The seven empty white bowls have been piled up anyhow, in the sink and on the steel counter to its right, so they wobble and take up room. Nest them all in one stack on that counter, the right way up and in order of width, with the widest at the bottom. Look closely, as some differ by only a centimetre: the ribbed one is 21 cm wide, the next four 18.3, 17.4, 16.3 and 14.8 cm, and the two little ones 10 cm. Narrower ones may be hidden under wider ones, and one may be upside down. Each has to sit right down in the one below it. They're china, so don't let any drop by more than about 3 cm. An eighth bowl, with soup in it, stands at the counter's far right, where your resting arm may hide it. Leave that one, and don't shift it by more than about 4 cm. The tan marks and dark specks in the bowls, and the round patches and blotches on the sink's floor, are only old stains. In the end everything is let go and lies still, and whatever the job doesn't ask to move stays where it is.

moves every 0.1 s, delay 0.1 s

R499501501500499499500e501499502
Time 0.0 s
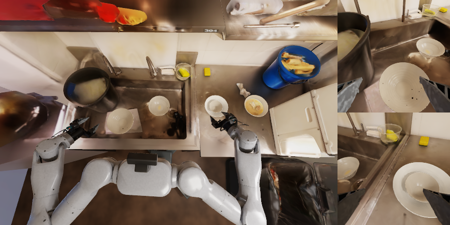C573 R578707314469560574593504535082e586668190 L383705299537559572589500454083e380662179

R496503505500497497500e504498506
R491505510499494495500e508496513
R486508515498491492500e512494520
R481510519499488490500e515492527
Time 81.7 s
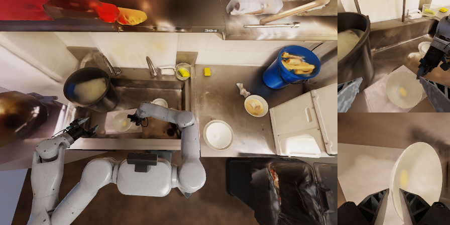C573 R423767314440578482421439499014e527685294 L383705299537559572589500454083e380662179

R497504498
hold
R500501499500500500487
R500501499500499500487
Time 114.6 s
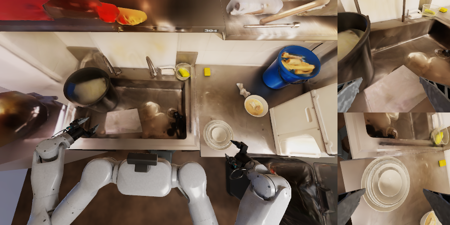C573 R582686261481579558519445581082e550645162 L383705299537559572589500454083e380662179

hold
hold
hold
hold
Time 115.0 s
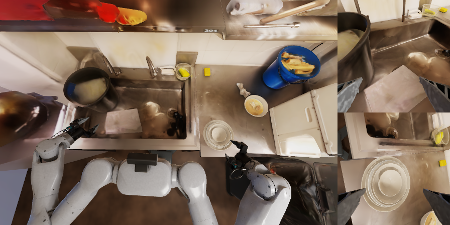C573 R582686261481580558519445582082e550645162 L383705299537559572589500454083e380662179

hold
hold
hold
hold
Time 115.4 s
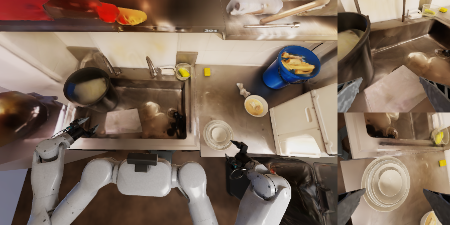C573 R582686261481579558519445582082e550645162 L383705299537559572589500454083e380662179

done
